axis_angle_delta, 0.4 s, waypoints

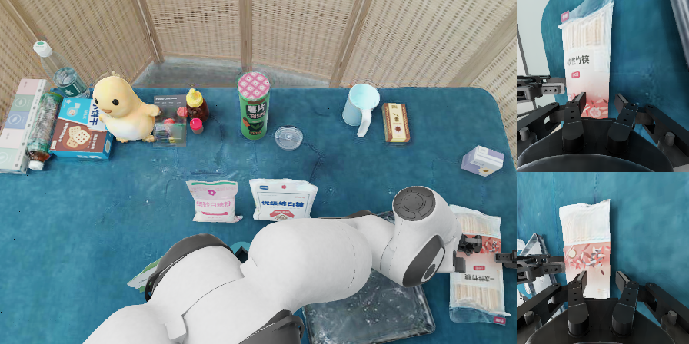R 408 -577 30, 6 61 -79, -8 -78 -62, 46. L 423 -456 30, -6 -61 -79, 8 78 -62, 46. Camera 248 -1 872, 36 3 -93, 10 -100 0

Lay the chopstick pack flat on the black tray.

right position: 0.1 0.0 0.5; rotation: -0.75 -0.46 -0.47 0.2; gripper: 4.6
left position: 0.1 -0.1 0.5; rotation: 0.34 -0.91 -0.22 0.2; gripper: 4.6
